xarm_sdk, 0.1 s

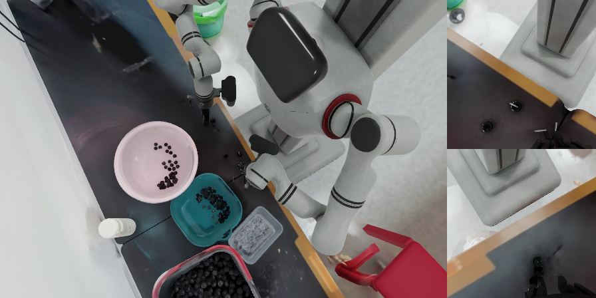R 213 -138 38, 7 10 -99, 47 87 12, 22. L 177 103 28, -8 -20 -98, -54 83 -12, 8. Camera 346 219 1046, -13 -22 -97, -86 50 0
right.set_servo_cartesian([213.5, -137.6, 38.0, 173.2, 0.7, 151.5])
right.set_gripper_position(300)
left.set_servo_cartesian([176.6, 102.8, 28.0, -172.8, -10.0, -148.6])
left.set_gripper_position(102)

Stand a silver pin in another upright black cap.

right.set_servo_cartesian([214.1, -139.9, 38.0, 176.4, 4.0, 156.0])
right.set_gripper_position(287)
left.set_servo_cartesian([178.8, 105.6, 27.3, -176.2, -6.2, -153.1])
left.set_gripper_position(81)
